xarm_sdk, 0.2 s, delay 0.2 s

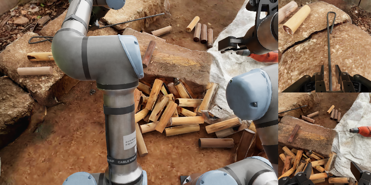R 377 -271 422, 47 0 -88, -1 -100 -1, 87. L 739 287 163, -19 63 -75, 96 29 0, 29. Camera -35 36 903, 48 -1 -88, -1 -100 1
right.set_servo_cartesian([377.1, -270.6, 422.3, -179.4, -27.9, -1.1])
right.set_gripper_position(848)
left.set_servo_cartesian([739.3, 287.2, 162.7, 179.7, -41.4, 106.8])
left.set_gripper_position(281)

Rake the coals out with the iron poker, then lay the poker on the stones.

left.set_servo_cartesian([739.2, 287.0, 158.5, 180.1, -41.5, 106.5])
left.set_gripper_position(287)
